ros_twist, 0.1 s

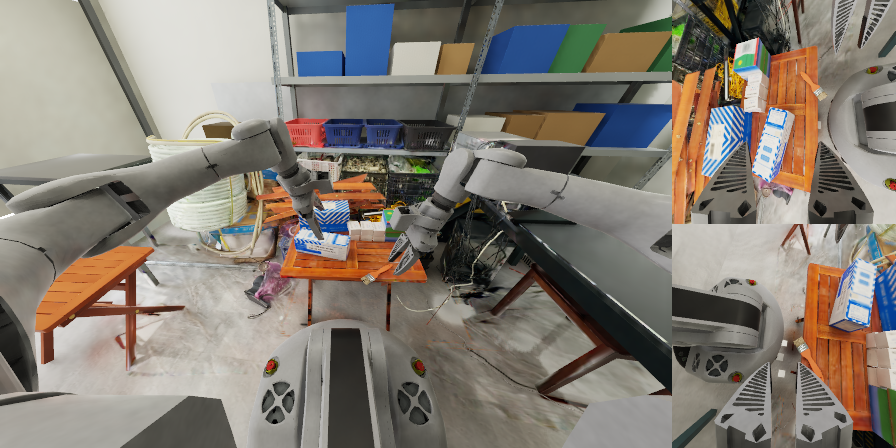R 321 -159 151, 7 29 -95, 99 7 10, 45. L 456 83 224, 35 -28 -90, -94 -3 -35, 119. Base. Camera -123 27 600, 84 0 -55, 0 -100 0

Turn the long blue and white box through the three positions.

right_twist: {linear: {x: 0.000, y: 0.000, z: 0.000}, angular: {x: 0.00, y: 0.00, z: 0.00}}
right_gripper: {position: 0.044}
left_twist: {linear: {x: 0.000, y: 0.000, z: 0.000}, angular: {x: 0.00, y: 0.00, z: 0.00}}
left_gripper: {position: 0.119}
cmd_vel: {linear: {x: 0.050, y: -0.007}, angular: {z: 0.03}}
